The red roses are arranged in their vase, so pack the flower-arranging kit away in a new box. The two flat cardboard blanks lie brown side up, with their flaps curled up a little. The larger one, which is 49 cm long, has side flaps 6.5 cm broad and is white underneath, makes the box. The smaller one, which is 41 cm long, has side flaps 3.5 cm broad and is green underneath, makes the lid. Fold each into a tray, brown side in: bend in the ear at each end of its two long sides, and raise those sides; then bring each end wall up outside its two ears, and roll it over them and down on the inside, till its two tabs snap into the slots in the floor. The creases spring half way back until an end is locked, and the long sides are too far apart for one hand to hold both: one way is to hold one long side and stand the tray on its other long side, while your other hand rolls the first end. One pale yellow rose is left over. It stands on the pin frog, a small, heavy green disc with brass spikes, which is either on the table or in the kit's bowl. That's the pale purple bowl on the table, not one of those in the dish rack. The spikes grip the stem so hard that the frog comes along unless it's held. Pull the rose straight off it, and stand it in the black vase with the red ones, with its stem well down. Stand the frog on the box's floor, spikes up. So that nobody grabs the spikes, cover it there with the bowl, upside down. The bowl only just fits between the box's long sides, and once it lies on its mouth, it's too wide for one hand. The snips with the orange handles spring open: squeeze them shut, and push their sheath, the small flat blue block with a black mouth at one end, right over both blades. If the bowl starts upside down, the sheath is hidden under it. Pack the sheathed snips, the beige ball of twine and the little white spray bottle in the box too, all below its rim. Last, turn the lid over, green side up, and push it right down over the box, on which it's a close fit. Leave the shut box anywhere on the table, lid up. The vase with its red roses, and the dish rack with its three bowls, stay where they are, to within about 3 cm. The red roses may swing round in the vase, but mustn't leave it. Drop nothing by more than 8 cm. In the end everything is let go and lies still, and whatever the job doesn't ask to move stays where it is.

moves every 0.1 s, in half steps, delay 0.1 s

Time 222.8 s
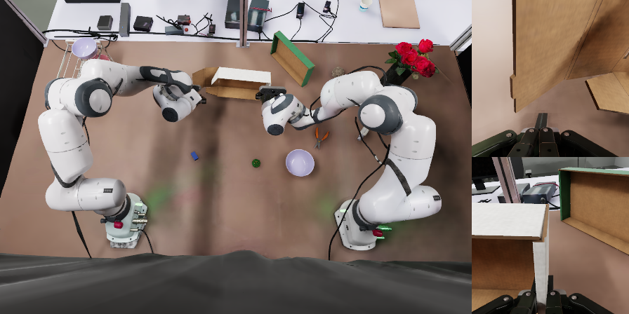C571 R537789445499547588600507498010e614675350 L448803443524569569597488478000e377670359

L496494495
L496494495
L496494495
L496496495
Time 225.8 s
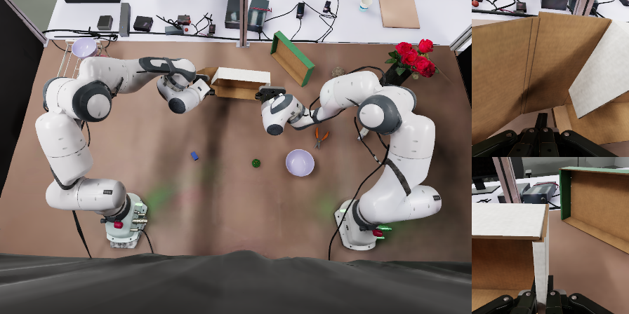C571 R536789445499547588600507498010e613675350 L461786445526568569597485478000e381664353

L528476504499500522500
L535484503500500525500
L527494506500500521500
L511502509501500514500
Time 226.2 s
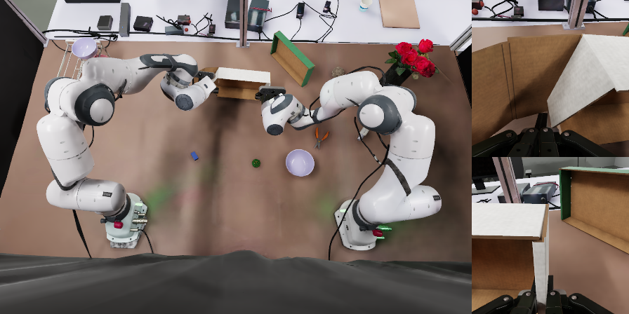C571 R536789445499547588600507498010e613675350 L466781444520570568597493478000e385662350

L499506511500498509500
L489508515501498507500
L474500490503498506500
L461494464508498507500
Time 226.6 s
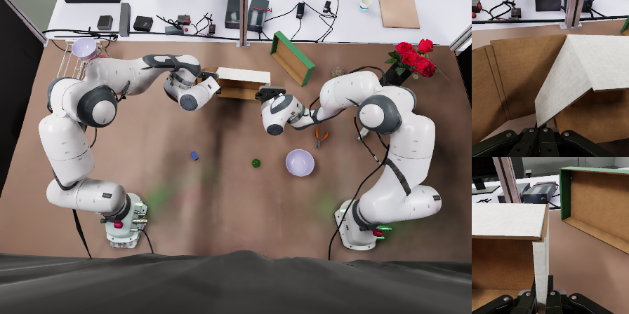C571 R536789445499547588600507498010e613675350 L468781444519570569597496477000e387661349

L454490447508498507500
R497504496499500497490 L446480429511498504500
R497508494498500492490 L444470420514498503500
R497512494499500490490 L447466422514500503500
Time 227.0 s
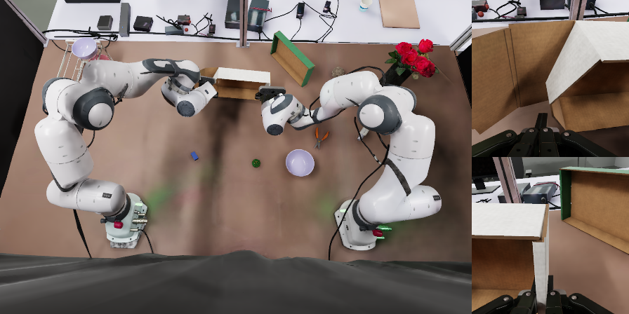C571 R536789445499547588600506498010e613675350 L463781438517569570598498478000e386658345

R497516494497502489490 L453464428512500502500
R497518494496504491490 L463464440508500502500
R500518496498506492490 L470468451506500501500
R501516498498506492490 L476472461506500501500
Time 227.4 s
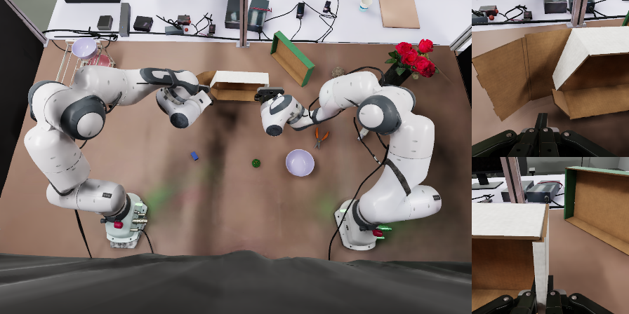C571 R535790444499547588600502501010e613675350 L458777427517566573598499478000e385650337

R503516499498506492490 L481480469
R503514499497508494490 L484484475
R503514502498508495490 L487486479
R503514504498508495490 L489486482
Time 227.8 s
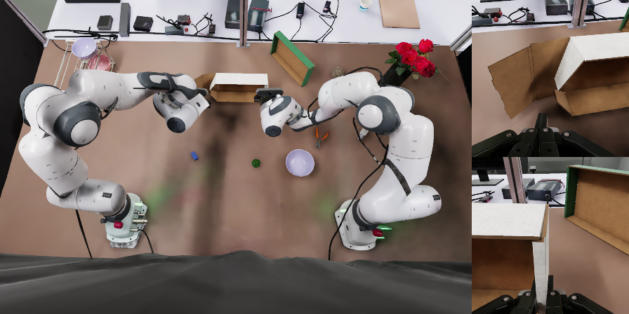C571 R535790443499547588600499501010e612676350 L456775423516566574598499479000e384647331

R501518503498508492490 L491488488
R500524500496508486490 L492490493
R497522501498508487490 L495492497
R496520503498508492490 L497494498
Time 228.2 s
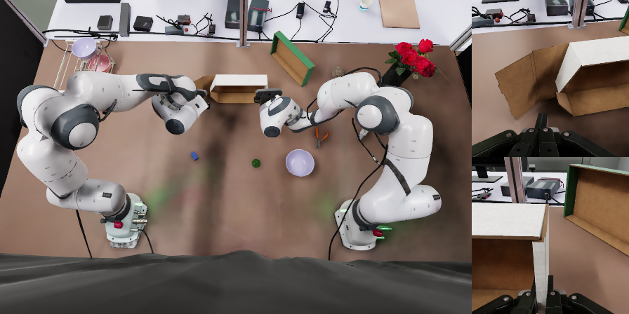C571 R535791442501548588600496501010e612676350 L455774421516565574598500479000e384646329

R497518505497506494490 L497496498
R502520505497506494490 L497496498
R505520507496506495490 L497496501
R504520505496506495490
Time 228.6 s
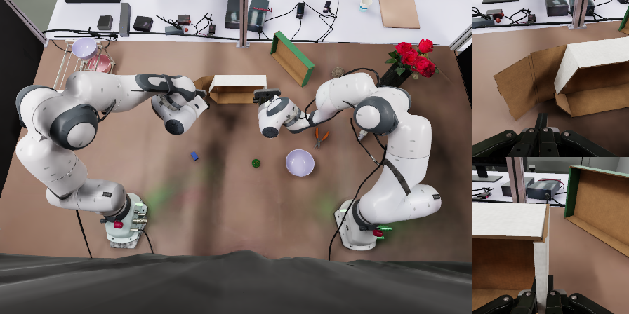C571 R534791442502547588600494500010e611677350 L455774421516565574598500479000e384646329

R504520505497506496490
R505518503498504495490
R504516500
R507516499
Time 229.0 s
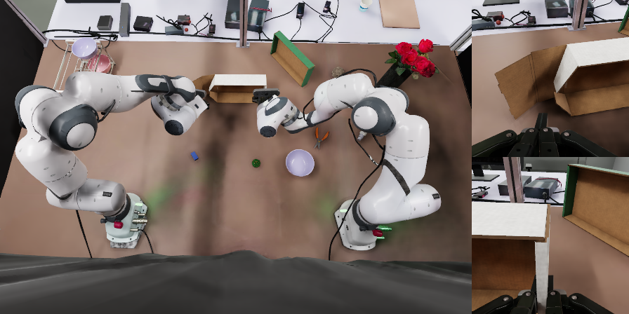C571 R534792443505548588600494498010e609677350 L454773421516565575598500478000e384646329

R507516499
R510514499
R508514498
R508514498
R508514498
R508514498
R508514498
R507514499 L502482522492500502500
R504512500496500500490 L503462543486500504500
R504510500 L504448558481500505500
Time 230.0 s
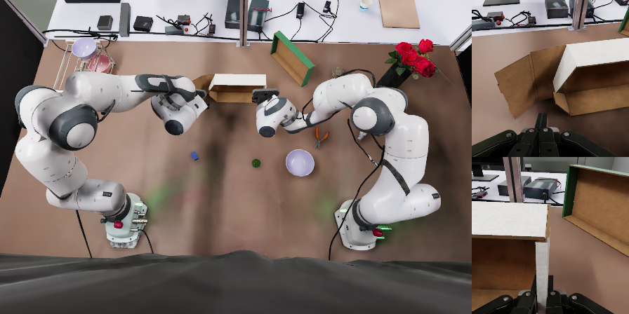C571 R534792443505547588600493498010e609678350 L454772421516565574598500479000e383646329

R503508502 L506438572476502505500
R501506503493500501490 L506438579473502503500
R501504503493500501490 L509446574473504503500
R499506502494498499490 L511464582473506503500
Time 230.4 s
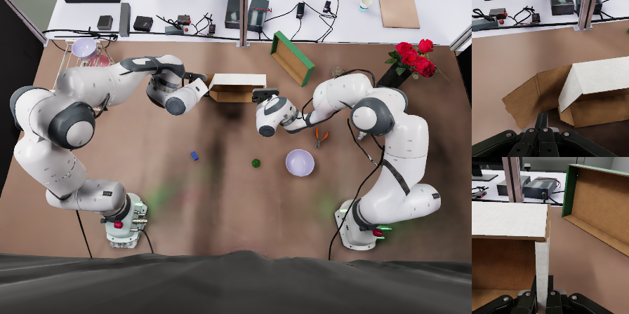C571 R534792444506548588600493497010e609678350 L454763431512573567598502481000e382645329

R500506500 L515480588471506502500
R501506498 L521496590472506500500
R501506498 L525510599470506500500
R501506498 L528522605468504500500
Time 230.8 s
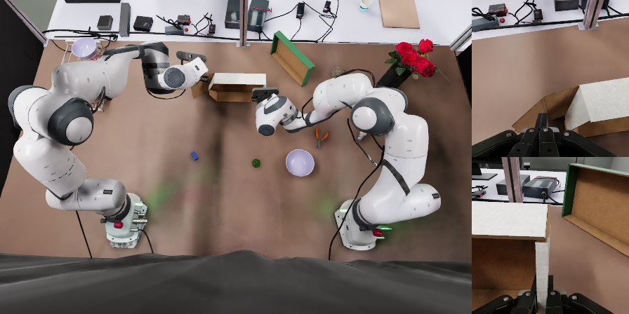C571 R534791444506548587600493497010e609678350 L453756442509580559598503480000e380647332

R501506498 L529526603468504500500
R501506498 L531532609467504498500
R502506497 L531538612465504497500
R500506496 L529540599468504496500
